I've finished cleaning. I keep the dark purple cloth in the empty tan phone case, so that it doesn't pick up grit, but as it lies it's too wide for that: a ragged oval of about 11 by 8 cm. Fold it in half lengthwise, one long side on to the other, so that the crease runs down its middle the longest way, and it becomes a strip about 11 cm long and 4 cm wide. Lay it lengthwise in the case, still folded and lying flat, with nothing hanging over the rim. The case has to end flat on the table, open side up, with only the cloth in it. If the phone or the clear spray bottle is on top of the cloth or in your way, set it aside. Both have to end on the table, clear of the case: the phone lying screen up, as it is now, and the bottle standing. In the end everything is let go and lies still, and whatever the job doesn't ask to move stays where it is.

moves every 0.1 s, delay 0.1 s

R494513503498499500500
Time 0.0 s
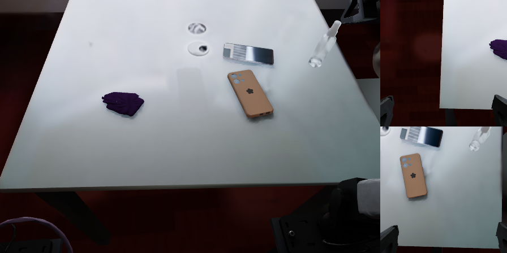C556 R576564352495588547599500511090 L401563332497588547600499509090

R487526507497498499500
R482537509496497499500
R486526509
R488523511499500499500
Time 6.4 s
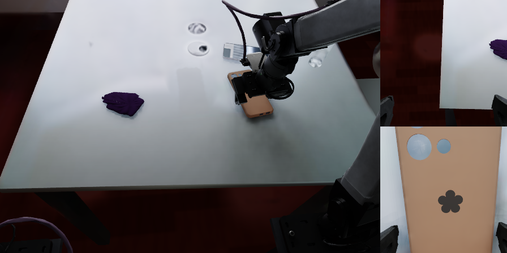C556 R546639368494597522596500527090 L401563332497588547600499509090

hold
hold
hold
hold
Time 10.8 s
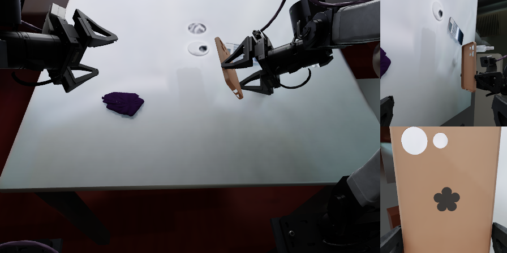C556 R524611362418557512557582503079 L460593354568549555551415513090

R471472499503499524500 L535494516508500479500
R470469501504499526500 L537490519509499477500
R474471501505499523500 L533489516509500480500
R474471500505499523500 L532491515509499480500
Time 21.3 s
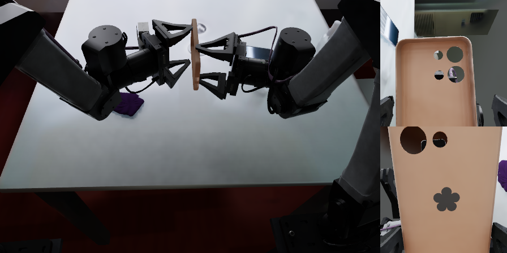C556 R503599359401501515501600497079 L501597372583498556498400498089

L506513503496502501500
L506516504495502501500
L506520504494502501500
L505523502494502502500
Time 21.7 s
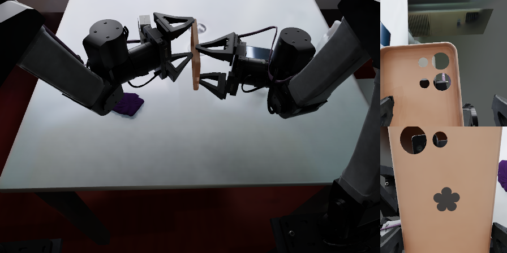C556 R503599359401501515501600497079 L502594374583495556497400495089

L503523500493502502500
L502522498493502502500
L502521498493502502500
L502521498493502502500
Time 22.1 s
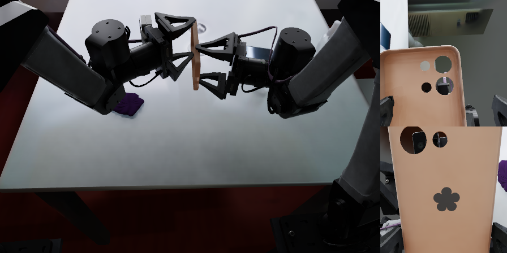C556 R503599359401501515501600497079 L503595375583495556497400496089

L502521498493502502500
L502519498494501502500
L502514499495501502500
R500498501 L501512499496501502500
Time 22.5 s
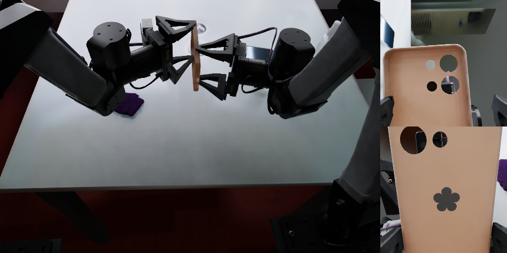C556 R503600358401502515502600495079 L503597374583497555497400498089

R500497501 L501510499497500502500
R500497501 L501510499497500502500
R500497501 L501509499497500502500
R500497501 L500509499497500501500
R500497500 L500509499
R499497500 L501508499
R499497500503500501500 L500508499
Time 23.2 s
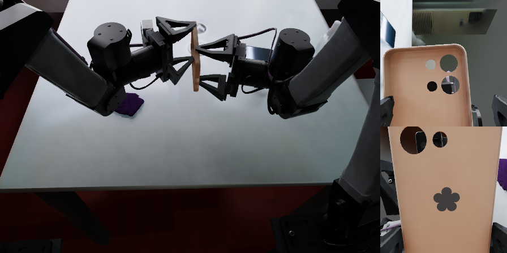C556 R503600359401503515502600494079 L503598374583497555497400499089

R500497501503500501500 L500508499
R500497501503500501500 L500507499
R500497501503500501500 L500507499
R499496500503500501500 L500506499
R500496501504500501500 L500506499
R500496501504500501500 L500505499
R500496501503500500500 L500505499
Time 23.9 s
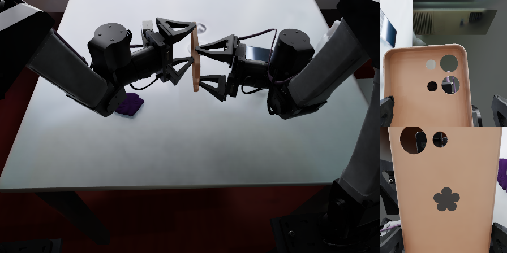C556 R503601359401502515502600494079 L503598374583497555497400500089

R500495500503500500500 L500505499
R500495500 L500505499
R500496500 L500505499
R500496500 L500505499
R500496500 L500505499
R500496500 L500505499
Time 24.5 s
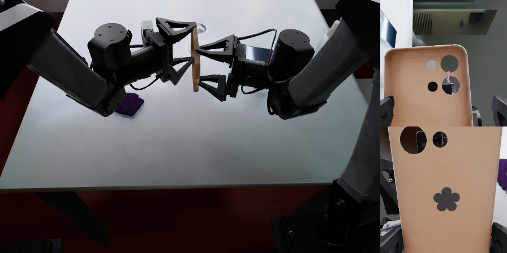C556 R503601359401502515502600495079 L503598375583497555497400500089

R500496501 L500505499
R500496501 L497505502
R500496501 L494505504499499501500
R500496501 L491504506
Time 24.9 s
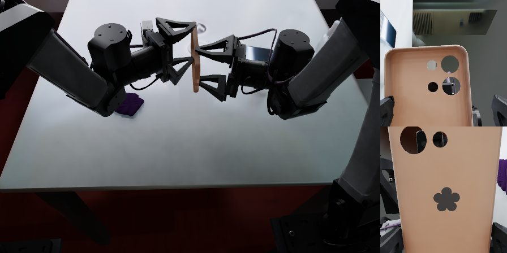C556 R503601358401503515502600496079 L503598375583497555497400500089

R500495501 L491503505
R500496501 L490503506499498501500
R500496500 L489503507
R500497500 L487504509499497501500
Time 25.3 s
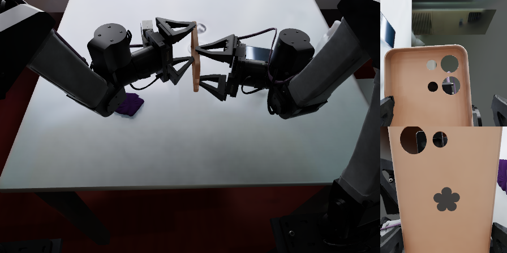C556 R504601359401503515502600496079 L503598374583497555497400499089

R500497500 L485504511499496501500
R500498501 L485505511498496502500
L486506511498496502500
L486506510498496502500
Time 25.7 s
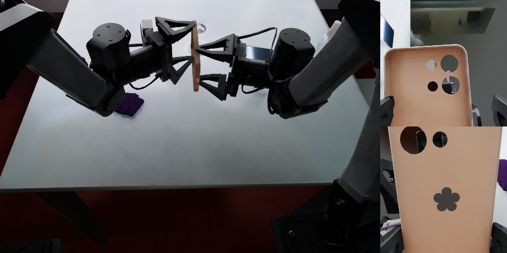C556 R503600358401502515502600496079 L503598374584496554496400498089

L486506510498496502500
L486506510498496502500
L486506510498496502500
L488506510498496502500
L489505509498496502500
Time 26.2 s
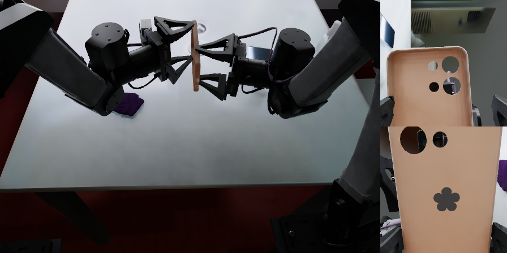C556 R504600359401502515502600496079 L502598375584496554496400499089

L490505509498496502500
L490505509498496502500
L490505509498496502500
L489505509498496502500
L490505509498496502500
L490505509498496502500
L490505509498496502500
L490505509498496502500
L490505509498496502500
L490502509498496502500
L490498509498496502500
L490495509498496502500
L490492509498496502500
L490493508499496501500
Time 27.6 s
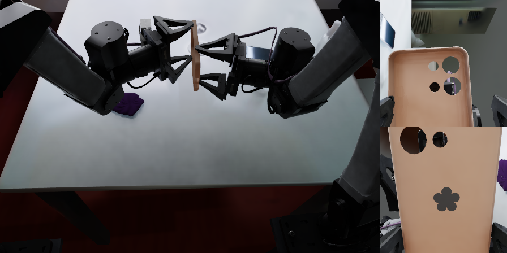C556 R503600359401502515501600497079 L502597375584497554497400499089

L491495508499496501500
R500502500 L491496508499496501500
R500502499 L491496508499496501500
R500502500 L491496508499496501500
R500502500 L491497508499496501500
R500502500 L491496508499496501500
R500502500 L491496508499496501500
R500502500 L491497508499496501500
R501502500 L491496508499496501500
R500502500 L491496508500496501500
R500502500 L491496508500496501500
R500502500 L491497508499496501500
R501502500 L491496508500496501500
R501502500 L487495511500495501500
L483494514500494501500
R500502500 L480494516499493501500
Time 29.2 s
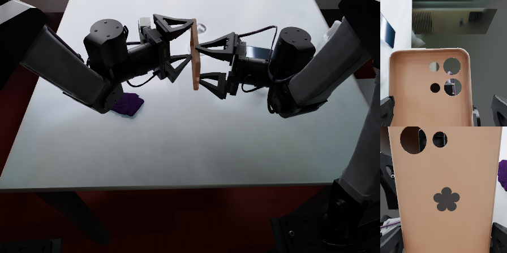C556 R503599359401502515501600497079 L501597375584498555497400500088

R500502499 L477494517500493501500
R500507498495499499500 L480483516504493498500
R501519498488499497500 L488460515513495494500
R500524498485499497500 L495451512518497492500
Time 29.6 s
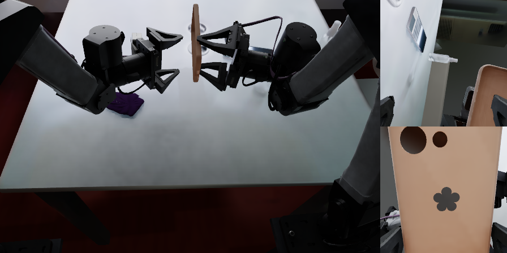C556 R503593359401496515498599510079 L495610377580514558505402517089

R500524497485499497500 L497451511519497492500
R500523497486499497500 L498450511519498492500
R500522498487499497500 L498449511520498491500
R500516498490499497500 L498448511521498491500
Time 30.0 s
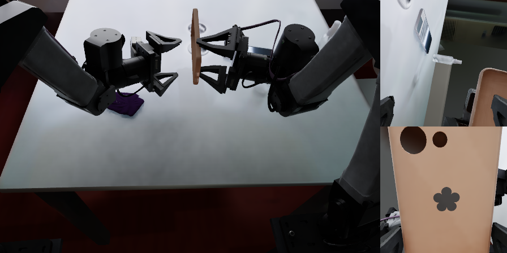C556 R503597359401499515499600503079 L495613377580517558506402520089

R500509498494499498500 L498446511521498491500
R500504499 L499442511522498490500
L499438511523498490500
L499437511523498490500
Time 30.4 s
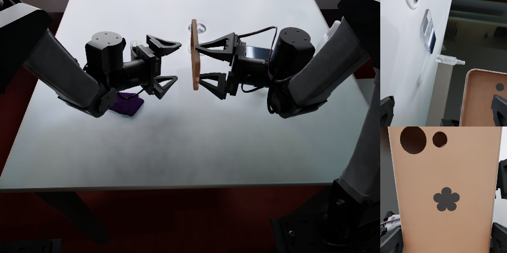C556 R503600359401502515501600496079 L494615377580518558507402521089

R500498499 L499438511522498490500
R500498500 L499438511522498490500
R500498500 L499440511521498491500
R500498500 L500444509520498491500
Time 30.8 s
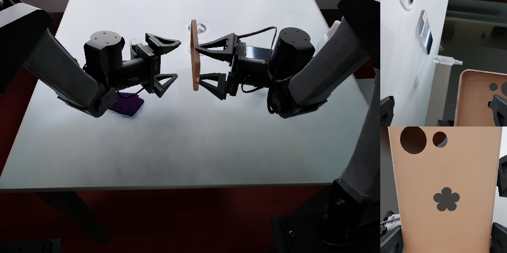C556 R503600359401502515501600496079 L494613378580515559505402518089

R500498500 L501448508518499492500
R500498500 L501454505516499493500
L501465503512500495500
L500479501508500497500
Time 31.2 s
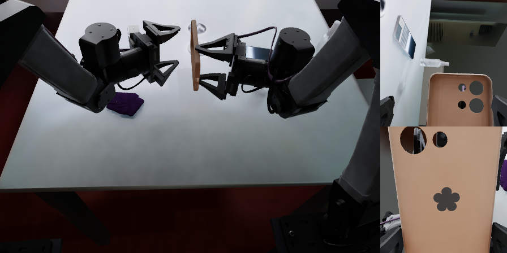C556 R503600359401502515501600496079 L494602380579503561500400505089

L500492500504500498500
hold
L500503500
L500505500
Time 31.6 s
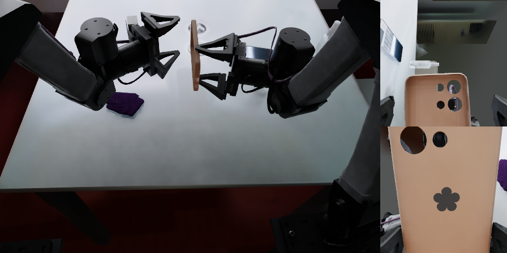C556 R503600359401502515501600496079 L494599380579498561498400500089

L500506500
L500507500
L500506500
L500506500
L500506500
L500506499
L500506500
L503507497
L506508495498502501500
L508509494
L507509494
L508509494
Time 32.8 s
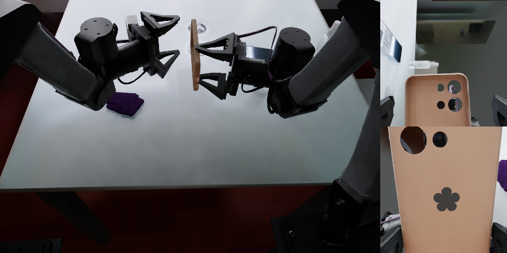C556 R503600359401502515501600497079 L494599380579498561498400500089

L511509492498503501500
L512508491498503501500
L512508491499503501500
L510507492499503500500
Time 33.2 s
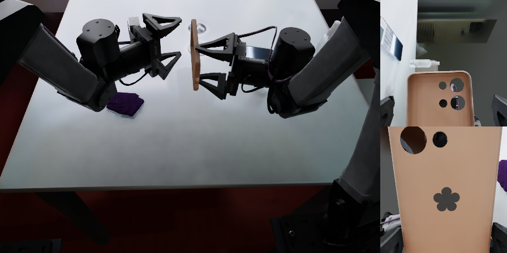C556 R503600359401502515501600497079 L496599379580499560498400500089

L508507493
L507506494
L507504494
L507503494
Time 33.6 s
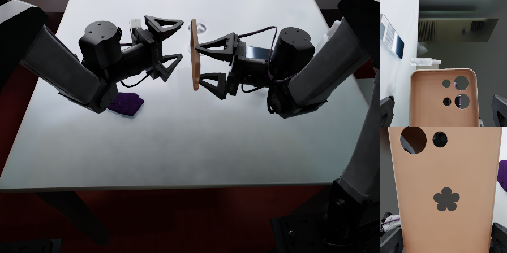C556 R503600359401502515501600497079 L496600379580499560499400501089

L507503494
L506502495
L503501497
hold
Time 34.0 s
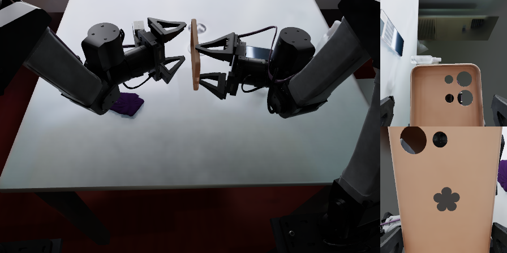C556 R503599359401502515501600497079 L498601378581499558498400501089

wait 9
L503501497
L507501494499502501500
L507501494
L508500494
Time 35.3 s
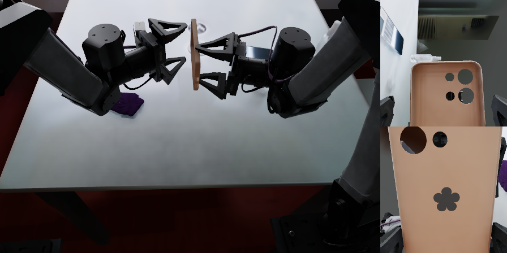C556 R503599359401502515501600497079 L499601377582499558498400501089

L508500494500502500500
L508500494
L509500493500502500500
L509500493500502500500
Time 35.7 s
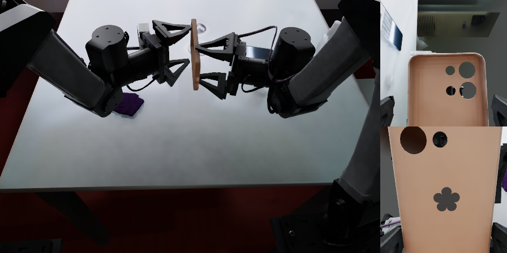C556 R503599359401502515501600497079 L501601375583499556498400501089

L508500494
L507500494
L507500494
L506500494
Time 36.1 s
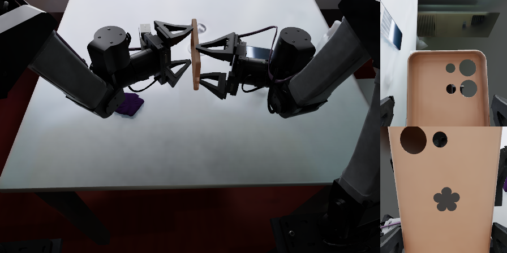C556 R503599359401502515501600497079 L502601375582499557498400502089

L506500495
L506500495
L506500495500503501500
L506500495500503501500
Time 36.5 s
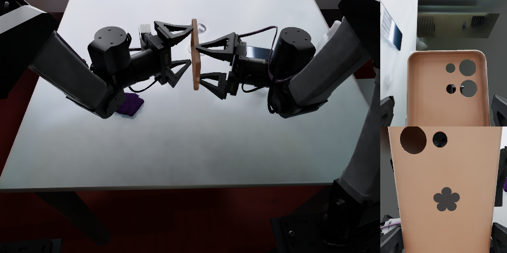C556 R504599359401502515501600497079 L502601375582499557498400502089

L505500495500503501500
L505500495500503501500
L505500496
L504500496
L504500496
L504500496
L504500496
L504500496
L504500496
L503499497
L503499497
L503499497
L503499497
L503498497
L503499497
L503498497
L503498497
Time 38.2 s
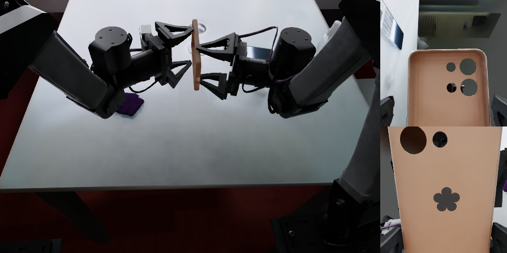C556 R504600359401502515501600497079 L502602375582500557499400502089

L503499497
L502498498
L502499498
L501497499
L499495500
L499494500
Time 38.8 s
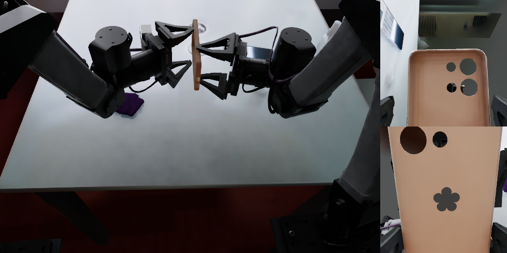C556 R504600359401502515501600497079 L502602375582501557499400503089

L499493500501501499500
L499493500
L499493500
L500493499
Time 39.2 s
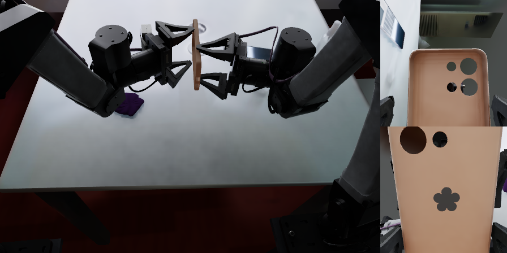C556 R504600359401502515501600497079 L502601375582501557499400503089

L501494499
L502494498
L503495497
L503495497
L502495498
L502495498
L502495497
L502495498
L502495498
L502495498
L502496498
L502496498
L502497498
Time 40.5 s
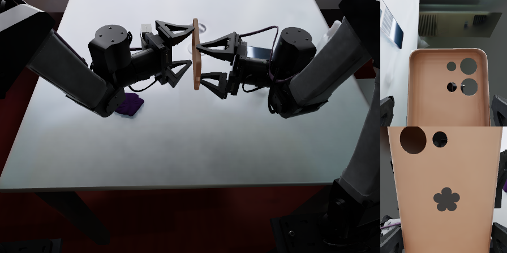C556 R504599359401501515501600498079 L502601375583501556499400503089

L502497498
L502497498
L502497498
L502497498
L502497498
L502497498
L502497498
L502497498
L498497501
L496497503
L494497504501499500500
L493497505
L491497507
L489497508501498500500
L487497510501497500500
L487497510501496499500
L488497510501496499500
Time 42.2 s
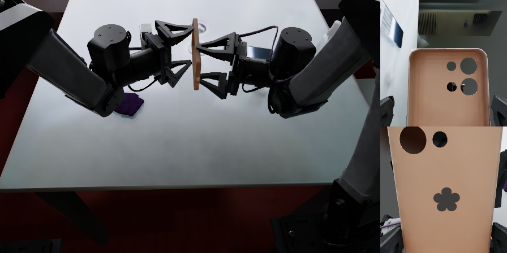C556 R504599359401501515501600498079 L502601375583501555499400503089

L488497510501496499500
L488497510501496499500
L488497510501496499500
L488497511501496499500
L489498510501496499500
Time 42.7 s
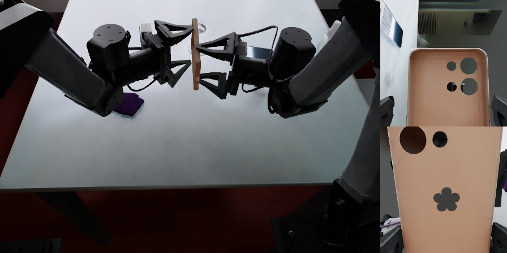C556 R503599359401501515501600498079 L502601375584500555499400502089

L490498510500495500500
R502502501 L491498510500495500500
R502502501 L491499509500495500500
R502502501 L492499509500495500500
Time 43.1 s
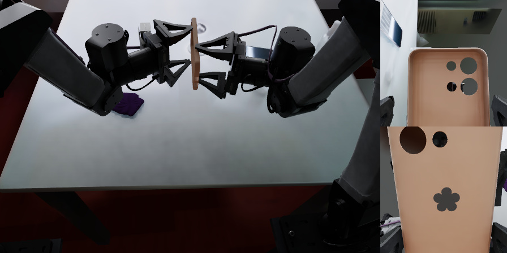C556 R503599359401501514501600498079 L501601375584500554499400502089

R502502501 L492499509500495499500
R502502500 L493499508500495499500
R502502500 L494499507500496499500
R502502500 L495499506500496499500
R502502500 L496499506500496499500
R502501500 L496499505500497499500
R502502500 L496499504
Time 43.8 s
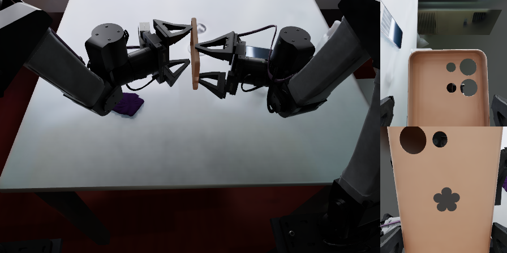C556 R503599359401501514501600498079 L501600375583500556499400501089

L497499503
L498500502
hold
hold
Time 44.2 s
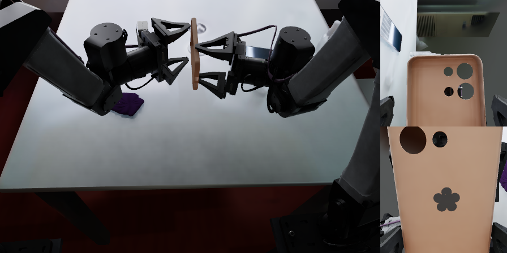C556 R503599359401501514501600498079 L500600376582499557499400501089

hold
hold
hold
hold
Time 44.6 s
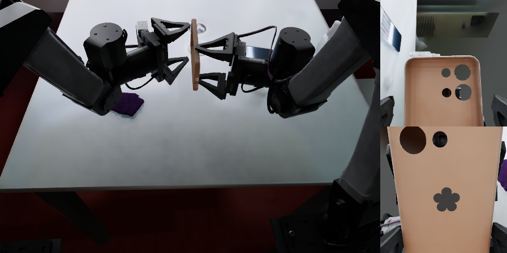C556 R503599358401502514501600497079 L500600376582499557498400501089

L504501497
L506501496499501501500
L509501494499502501500
L507501495
L509501493
L511501492499503501500
L513501490499503501500
L511501492499503501500
L509501493
L506501495
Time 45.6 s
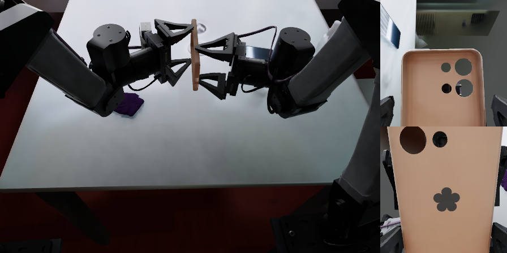C556 R503599358401502514501600497079 L502600375583499556498400501089

L505501496
L506501496
L506501496
L505501496
L504501497
hold
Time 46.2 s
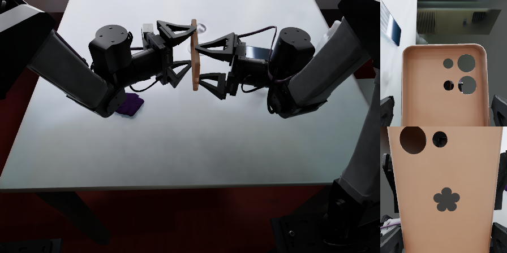C556 R503599358401502514501600497079 L503601374584500555499400502089

hold
L500498500
L500497500
L500497500
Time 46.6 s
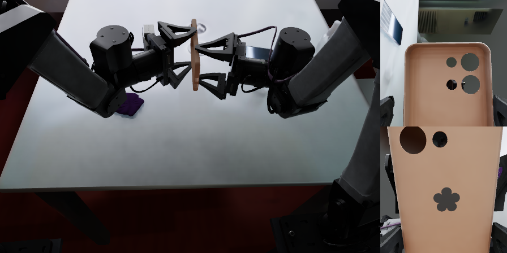C556 R503599358401502514501600497079 L504601374584501554499400503089

L500497500
L500497500
L500497500
L500498500
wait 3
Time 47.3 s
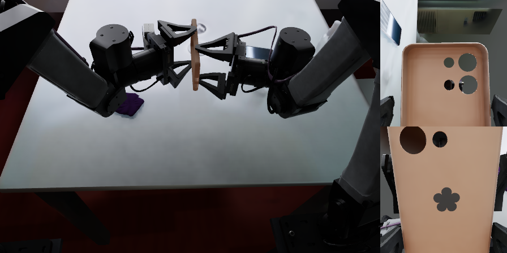C556 R503599358401502514501600498079 L504600374584500554499400502089

L499500500501500500495
L499500500501500500495
L500500500501500500490
L499500500500500500490
L499501500500500500490
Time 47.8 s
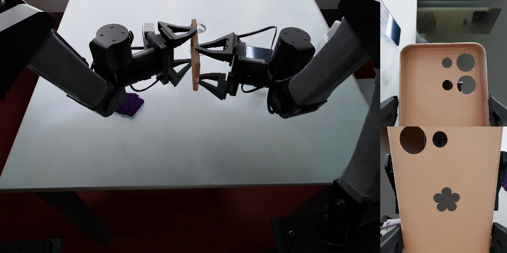C556 R503599358401502514501600497079 L504600374584500554499400501080

L499502500500500500490
L499502500500500500495
L499502500500500500495
L499502500499500500495
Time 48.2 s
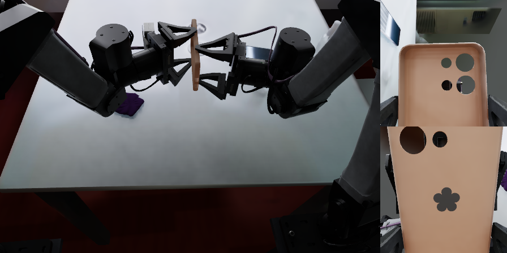C556 R503599358401502514501600497079 L504600374584500554499400501079

L499502500499500500505
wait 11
R500500501500501500514
R500500500500501500510
R500500500500500500507
